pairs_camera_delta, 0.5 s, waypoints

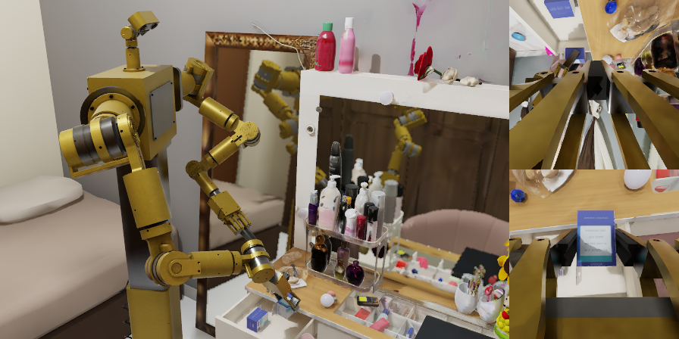R 114 451 1527, 32 62 72, 76 29 -58, 46. L -3 264 1660, 63 72 -31, 65 -26 72, 0. Camera 1104, 0 -94 -34

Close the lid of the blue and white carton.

R: position x=+0 y=+5 z=-3 rotation rx=-2.4 ry=-3.9 rz=-4.8 grip=-4 | L: position x=+0 y=+0 z=+0 grip=+1
